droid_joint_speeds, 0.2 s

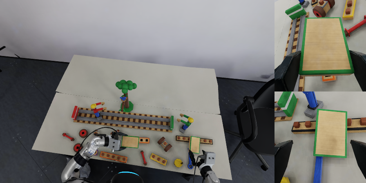R joints 16 -60 -31 4 63 29 33, 254 -353 79, 85 20 -48, 10 -97 -24, 79. L joints -35 59 -20 -18 -20 9 -53, 268 51 116, 20 -85 -49, -91 3 -42, 64. Camera 49 -21 1073, 49 3 -87, 9 -100 1

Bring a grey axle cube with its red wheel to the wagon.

[-0.26, 0.14, 0.20, 0.27, -0.09, -0.16, 0.03, 0.03, 0.00, 0.00, 0.00, 0.00, 0.00, 0.00, 0.00, 0.73]
